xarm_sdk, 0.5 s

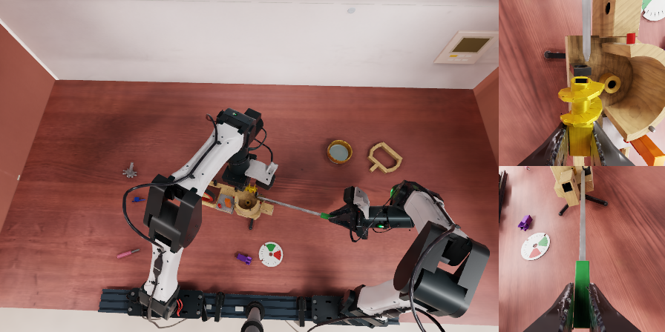R 238 -205 107, 9 84 -54, 92 -27 -27, 12. L 320 51 113, -29 -9 -95, -92 31 25, 16. Camera 47 17 934, 38 2 -93, 4 -100 -1
right.set_servo_cartesian([238.3, -205.4, 106.7, -152.9, -52.9, 51.4])
right.set_gripper_position(106)
left.set_servo_cartesian([320.5, 50.7, 112.7, 165.2, -10.0, -105.9])
left.set_gripper_position(146)

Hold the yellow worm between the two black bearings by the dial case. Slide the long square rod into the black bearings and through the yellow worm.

right.set_servo_cartesian([242.8, -209.3, 111.6, -154.2, -53.3, 52.1])
right.set_gripper_position(0)
left.set_servo_cartesian([318.6, 53.8, 104.4, 164.9, -9.2, -105.4])
left.set_gripper_position(0)
